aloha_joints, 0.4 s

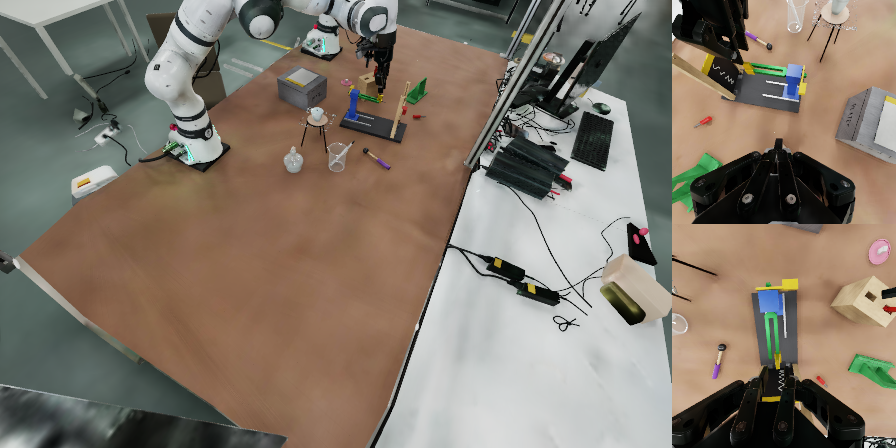R joints 27 42 29 -78 -29 121 -122, 521 28 192, 15 2 -99, -9 100 1, 30. L joints -18 -4 -25 -145 -29 156 56, 388 172 193, 11 -33 -94, -95 -31 0, 0. Camera 860 -1147 876, -22 54 -81, 89 46 7
[-0.308, -0.067, -0.432, -2.527, -0.509, 2.730, 0.972, 0.00, 0.469, 0.731, 0.505, -1.361, -0.511, 2.111, -2.130, 0.34]

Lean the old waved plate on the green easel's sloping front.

[-0.308, -0.067, -0.432, -2.527, -0.509, 2.730, 0.972, 0.00, 0.362, 0.618, 0.523, -1.422, -0.346, 2.143, -1.997, 0.34]
